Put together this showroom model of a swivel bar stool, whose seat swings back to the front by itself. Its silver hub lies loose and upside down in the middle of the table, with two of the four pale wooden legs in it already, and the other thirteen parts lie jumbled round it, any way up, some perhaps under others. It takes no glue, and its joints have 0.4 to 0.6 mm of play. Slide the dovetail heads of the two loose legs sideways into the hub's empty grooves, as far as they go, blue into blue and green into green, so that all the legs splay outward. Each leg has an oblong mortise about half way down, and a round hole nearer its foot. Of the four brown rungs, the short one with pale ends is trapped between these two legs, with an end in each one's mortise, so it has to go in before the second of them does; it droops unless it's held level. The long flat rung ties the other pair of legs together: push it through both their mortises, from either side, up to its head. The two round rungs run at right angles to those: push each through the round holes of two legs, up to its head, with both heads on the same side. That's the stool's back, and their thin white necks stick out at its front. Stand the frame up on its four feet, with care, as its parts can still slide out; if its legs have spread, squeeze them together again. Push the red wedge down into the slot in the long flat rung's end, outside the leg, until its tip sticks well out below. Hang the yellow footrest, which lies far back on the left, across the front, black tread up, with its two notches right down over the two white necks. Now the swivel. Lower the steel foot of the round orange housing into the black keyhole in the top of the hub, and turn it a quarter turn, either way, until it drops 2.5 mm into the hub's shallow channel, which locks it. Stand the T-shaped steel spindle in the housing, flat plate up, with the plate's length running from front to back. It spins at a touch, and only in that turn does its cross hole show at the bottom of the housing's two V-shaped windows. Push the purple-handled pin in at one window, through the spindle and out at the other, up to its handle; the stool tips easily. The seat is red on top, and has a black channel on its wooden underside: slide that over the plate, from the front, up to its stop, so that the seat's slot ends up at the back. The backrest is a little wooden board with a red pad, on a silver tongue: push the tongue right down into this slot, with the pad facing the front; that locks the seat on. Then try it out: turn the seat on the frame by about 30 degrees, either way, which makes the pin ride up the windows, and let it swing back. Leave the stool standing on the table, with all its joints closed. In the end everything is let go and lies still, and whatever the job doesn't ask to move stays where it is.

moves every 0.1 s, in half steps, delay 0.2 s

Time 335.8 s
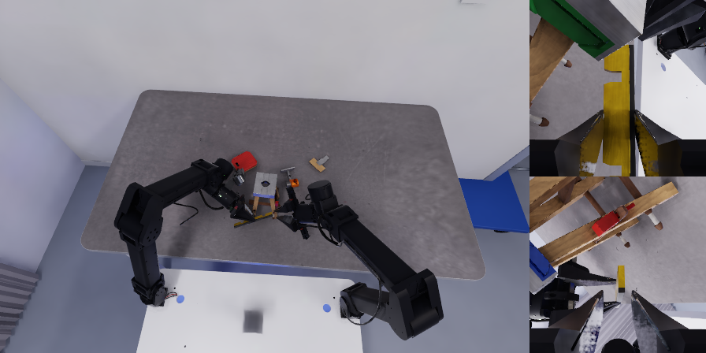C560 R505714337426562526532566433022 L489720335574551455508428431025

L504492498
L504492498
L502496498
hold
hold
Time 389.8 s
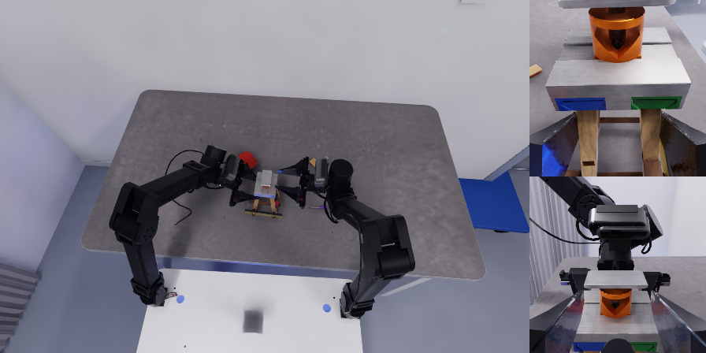C560 R507697359401501514514500599053 L494716359590541488487499401061

R551538526503518484486 L498508500
R537532526501516488492 L498508500
R535534528501516484500 L498508500
R542540536503516480500 L498508500
R548546538501518478500 L498508500
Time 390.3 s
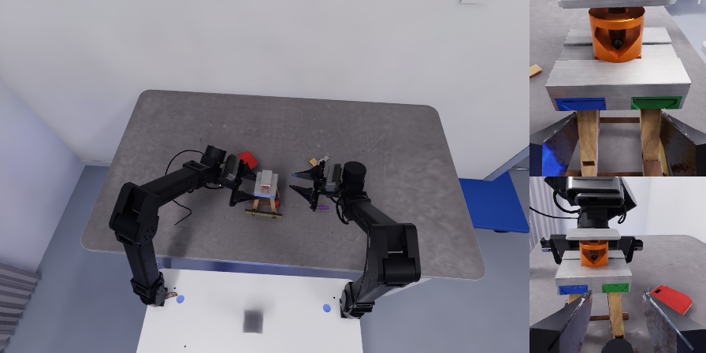C560 R519704363404510527526497596040 L494716359590541488487499401061

R549550532499514476485 L498508500
R551550528499512474485 L498508500
R549550524499510474492 L498508500
R551550516497506472500 L498508500
R554552510495502470500 L498508500
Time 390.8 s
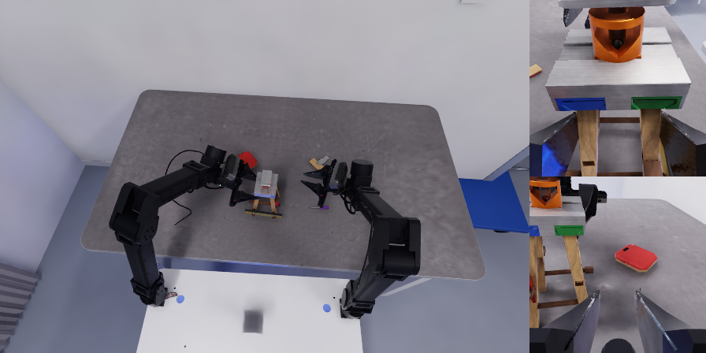C560 R532716371412529539538491592027 L494716359590541488487499401061

R552548504493502472500 L498508500
R552550492491496472500 L498508500
R553548486491492470500 L498508500
R547542482491492474500 L498508500
R547538470489486476500 L498508500
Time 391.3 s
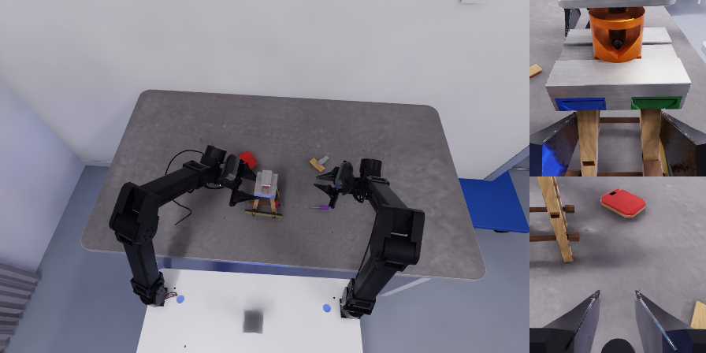C560 R546727373422550537536488592027 L494716359590541488487499401061

R550536462485482477500 L498508500
R542528462485484483500 L498508500
R530520457485480487500 L498508500
R524512457488480491500 L498508500
R522510457488482493500 L498508500
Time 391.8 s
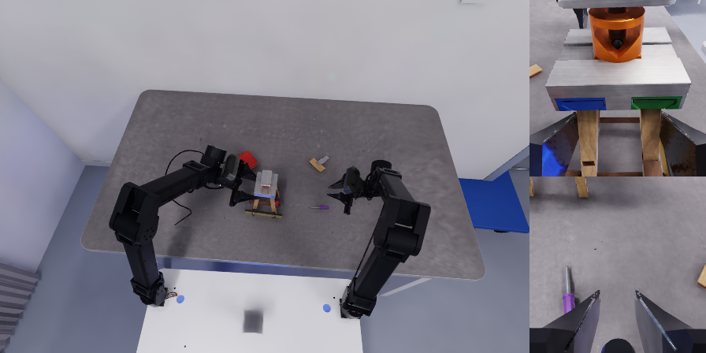C560 R557735366429566524524491597027 L494716359590541488487499401061

R518508465490484494500 L498508500
R511504475492488498500 L498508500
R499506478492490500500 L498508500
R493510480494492500500 L498508500
R491510482494492500500 L498508500
